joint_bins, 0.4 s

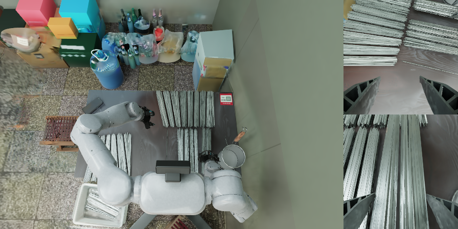R joints -108 -62 57 -69 42 -1 -17, 259 -250 60, 60 -2 -80, -4 -100 0, 71. L joints 7 -52 42 -77 -62 9 -25, 430 128 263, 11 -45 -89, -97 -24 0, 56. Camera -12 11 1540, 36 0 -93, 1 -100 1

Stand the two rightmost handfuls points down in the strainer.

128 128 128 127 128 128 128 93 128 128 128 128 128 128 128 173
